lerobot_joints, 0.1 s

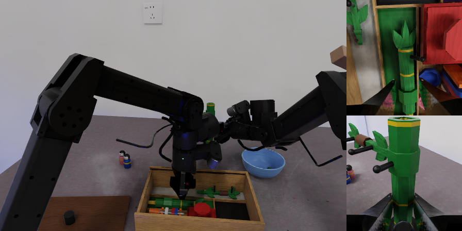R joints 17 121 78 26 -39 -12, 518 -35 145, 53 81 -26, 84 -55 -1, 24. L joints -44 118 95 -64 -3 43, 301 35 60, 3 2 -100, -100 -7 -3, 27. Camera -195 -17 478, 92 14 -38, 15 -99 0
{"right_j1.pos": 17.0, "right_j2.pos": 121.1, "right_j3.pos": 78.3, "right_j4.pos": 25.6, "right_j5.pos": -38.7, "right_j6.pos": -12.1, "right_grip.pos": 27, "left_j1.pos": -43.5, "left_j2.pos": 118.5, "left_j3.pos": 94.5, "left_j4.pos": -64.0, "left_j5.pos": -3.2, "left_j6.pos": 43.2, "left_grip.pos": 30}

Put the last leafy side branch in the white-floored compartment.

{"right_j1.pos": 17.0, "right_j2.pos": 121.1, "right_j3.pos": 78.3, "right_j4.pos": 25.6, "right_j5.pos": -38.7, "right_j6.pos": -12.1, "right_grip.pos": 15, "left_j1.pos": -43.6, "left_j2.pos": 117.8, "left_j3.pos": 98.0, "left_j4.pos": -68.4, "left_j5.pos": -3.5, "left_j6.pos": 42.9, "left_grip.pos": 29}
